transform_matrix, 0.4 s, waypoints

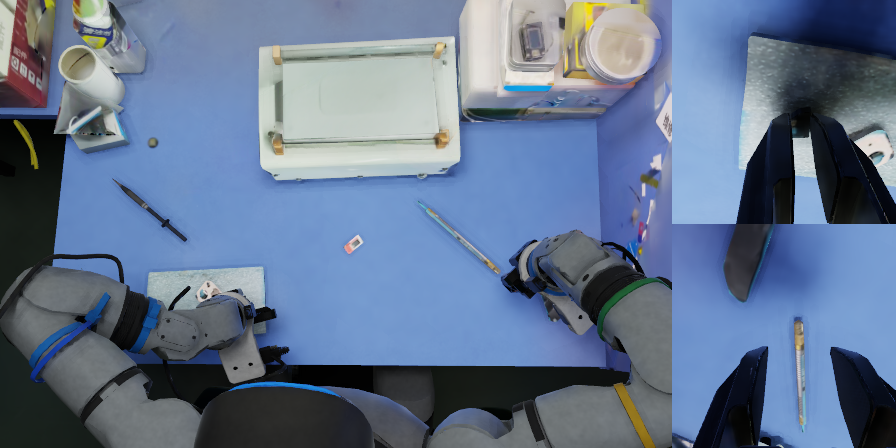R 201 -259 71, 2 3 -100, -70 72 1, 37. L 141 129 23, 11 2 -99, -28 96 -1, 10. Camera 126 -28 852, 17 3 -98, 3 -100 -2
right matrix: -0.716 -0.698 0.022 0.201 -0.697 0.717 0.030 -0.259 -0.037 0.006 -0.999 0.071; gripper: 0.037
left matrix: -0.954 -0.279 0.105 0.141 -0.279 0.960 0.018 0.129 -0.106 -0.012 -0.994 0.023; gripper: 0.010

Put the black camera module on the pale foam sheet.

right matrix: -0.717 -0.697 0.025 0.200 -0.696 0.717 0.029 -0.258 -0.038 0.003 -0.999 0.072
left matrix: -0.955 -0.281 0.093 0.138 -0.280 0.960 0.022 0.130 -0.095 -0.005 -0.995 0.022; gripper: 0.000
